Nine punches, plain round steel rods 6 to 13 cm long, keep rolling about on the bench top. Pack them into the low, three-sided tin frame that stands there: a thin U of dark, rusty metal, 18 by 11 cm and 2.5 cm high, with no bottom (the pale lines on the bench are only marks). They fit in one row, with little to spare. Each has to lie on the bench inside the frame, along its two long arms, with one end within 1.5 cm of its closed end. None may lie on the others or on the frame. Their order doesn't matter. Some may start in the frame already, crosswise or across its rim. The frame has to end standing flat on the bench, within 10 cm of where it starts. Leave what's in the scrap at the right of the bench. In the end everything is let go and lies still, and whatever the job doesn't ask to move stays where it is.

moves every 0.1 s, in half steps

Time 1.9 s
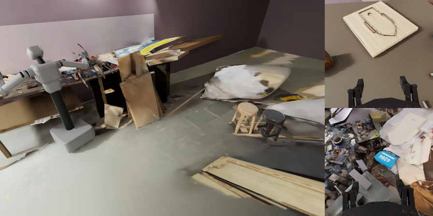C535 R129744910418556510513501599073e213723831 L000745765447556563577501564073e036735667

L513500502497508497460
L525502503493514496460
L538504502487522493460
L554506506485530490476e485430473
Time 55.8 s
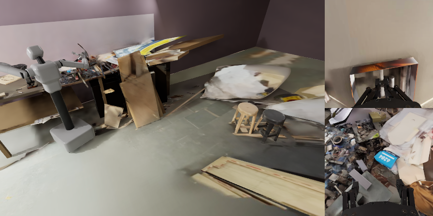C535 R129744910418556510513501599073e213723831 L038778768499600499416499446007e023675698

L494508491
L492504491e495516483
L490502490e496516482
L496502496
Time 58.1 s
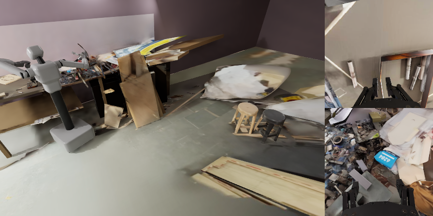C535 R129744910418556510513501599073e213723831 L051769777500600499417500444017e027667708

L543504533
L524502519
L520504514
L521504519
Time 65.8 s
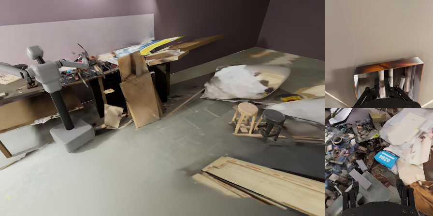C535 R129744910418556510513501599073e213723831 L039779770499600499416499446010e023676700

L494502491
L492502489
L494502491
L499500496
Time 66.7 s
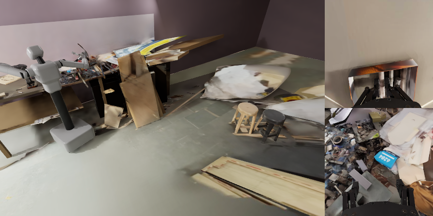C535 R129744910418556510513501599073e213723831 L038779768500600499416499446015e022676698

L500500500500500500508
hold
hold
hold
L500480500
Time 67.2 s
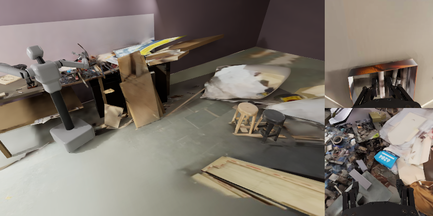C535 R129744910418556510513501599073e213723831 L038778768500600499416499446019e023676698

L500460500
L486462511
L474474519
L457484533
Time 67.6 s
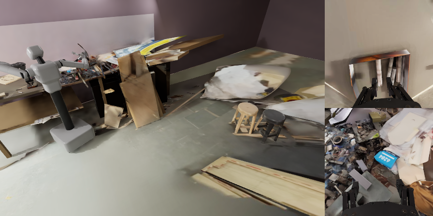C535 R129744910418556510513501599073e213723831 L035772770500600499416499446019e024673698

L450490538
L457496533
L477500519
L480502517
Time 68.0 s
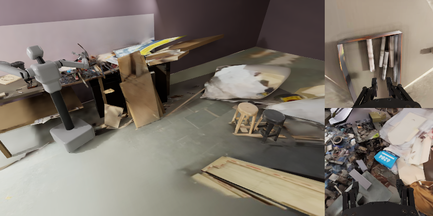C535 R129744910418556510513501599073e213723831 L028771775499600499416499446019e023674701

L479504518
L479504518
L486504514
L487502513
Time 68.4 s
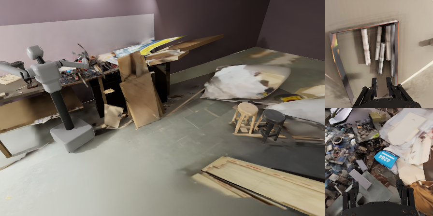C535 R129744910418556510513501599073e213723831 L024772778499600499416499446019e023675704

L487502510
L487502510
L490504510
L490502510
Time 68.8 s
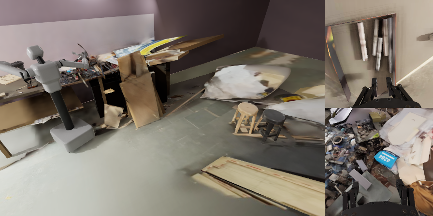C535 R129744910418556510513501599073e213723831 L021772780499600499416499446019e023676706

L494502506
hold
hold
hold
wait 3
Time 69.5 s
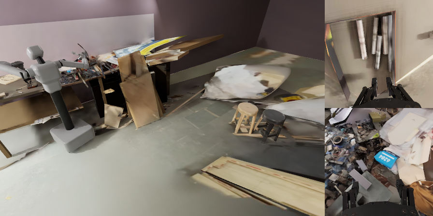C535 R129744910418556510513501599073e213723831 L021773781499600499416499446019e022677707

L504516504500500500480
L508534509500500500480
L510536504501500499491
L507530502
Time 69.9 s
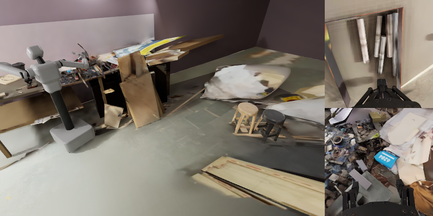C535 R129744910418556510513501599073e213723831 L022778782499600499416499446000e021679708

L509516492
L512506486
L510502479
L507500473
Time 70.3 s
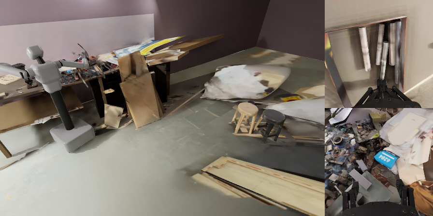C535 R129744910418556510513501599073e213723831 L024780779500600500416500446000e021680706

L507500470
L506500472
L504500482
L503500486
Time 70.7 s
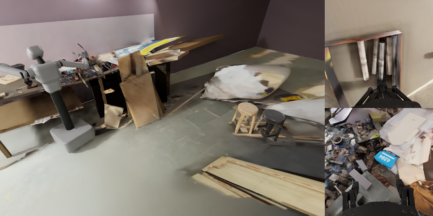C535 R129744910418556510513501599073e213723831 L025780775500600500416500446000e021680702

L502500484
L502500487
L500500492
L500500494
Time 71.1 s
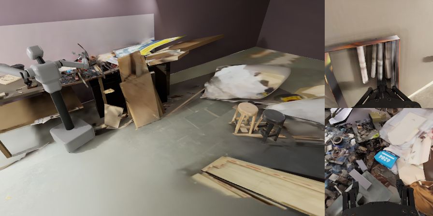C535 R129744910418556510513501599073e213723831 L025780773500600500416500446000e021680700

hold
L497496500
L497492503
L497484503
L497478503
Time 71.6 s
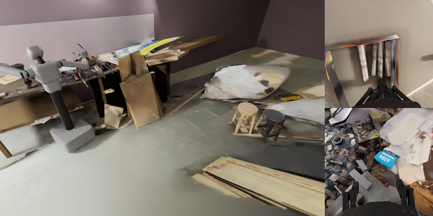C535 R129744910418556510513501599073e213723831 L026778773500600499416500446000e021679700

L496484504
L496494501
hold
hold
L499482499499498501520
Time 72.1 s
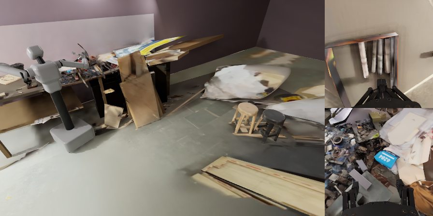C535 R129744910418556510513501599073e213723831 L025776774500600499416500446002e022678700

L499466499499498501520
L494464489501494501514
L490468476500488500500
L488480453500478500500
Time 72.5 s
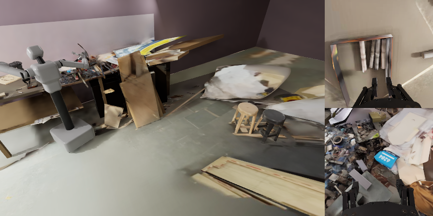C535 R129744910418556510513501599073e213723831 L025770771501600499419500442019e023674697

L482488439500470503500
L483496430500466500500
L484498432500466500500
L485500430500466500500
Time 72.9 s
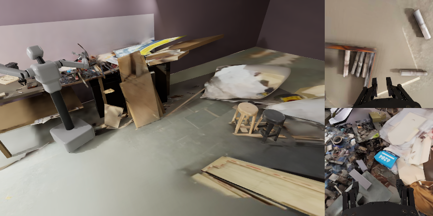C535 R129744910418556510513501599073e213723831 L020768757500600499437499422019e026675681

L485500430500466500500
L485502430500466500500
L487504432500466500500
L488506439501468499500e522552431
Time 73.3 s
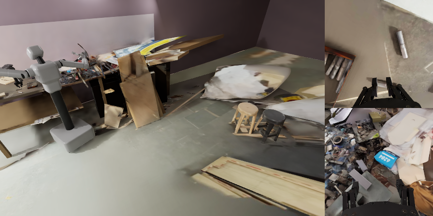C535 R129744910418556510513501599073e213723831 L016769742499600499458499409019e031680667

L491508450501474499500e521554441
L496508462501480499500
L499504479500488500500
L497502483500490500500
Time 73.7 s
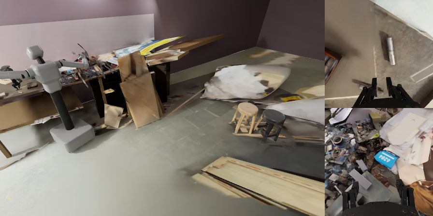C535 R129744910418556510513501599073e213723831 L015770736500600499470499405019e033687659

L496502479500490500500
L497502477500490500500
L499502482500490500500
L499500484500492500500
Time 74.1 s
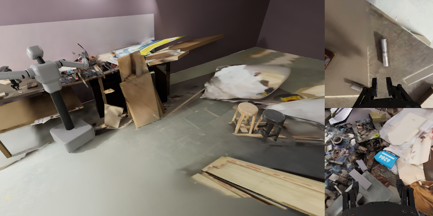C535 R129744910418556510513501599073e213723831 L014770732500600499477499403019e036689656

L497500486500494500500
L497500486500492500500
L499502484500492500500
L502502490
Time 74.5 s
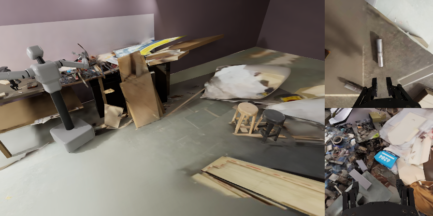C535 R129744910418556510513501599073e213723831 L013770729500600499481499402019e038689654

L503500497
hold
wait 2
L518514496
L530524493
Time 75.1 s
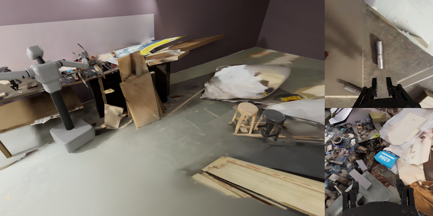C535 R129744910418556510513501599073e213723831 L014771729499600499482499402019e038689653

L534528492
L527522493
L521516496
L517514497
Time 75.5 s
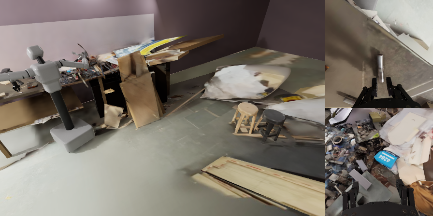C535 R129744910418556510513501599073e213723831 L020776728499600499482499402019e039693651

L516514496
L514512497
L514512497
L513512499
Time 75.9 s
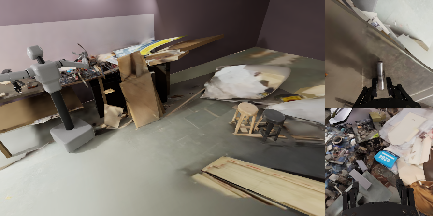C535 R129744910418556510513501599073e213723831 L022778727499600499482499402019e040695650

L513510499
L508506500
L504502501
L503502500
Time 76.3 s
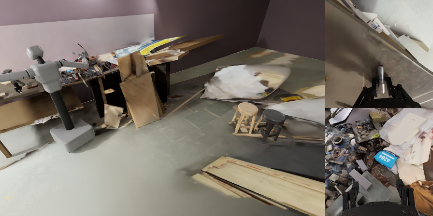C535 R129744910418556510513501599073e213723831 L023779727499600499482499402019e040696650

hold
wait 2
L500500500500500500481
L500500500500500500481
L500500500500500500490
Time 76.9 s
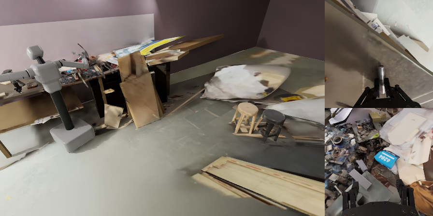C535 R129744910418556510513501599073e213723831 L023779727500600499482499402010e040696650

L500500500500500500490
L500500500500500500490
L482484504
L460470508
L467458515500504503490
L493456521500510503490
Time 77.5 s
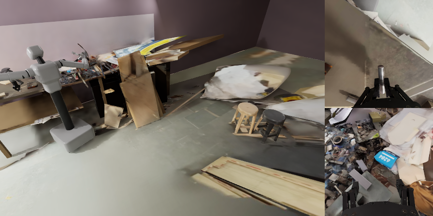C535 R129744910418556510513501599073e213723831 L020773729500600499480500402010e038691653

L512466538500520503490
L525476554500530500490
L519486540500522500490
L518494541499522501490e474490539
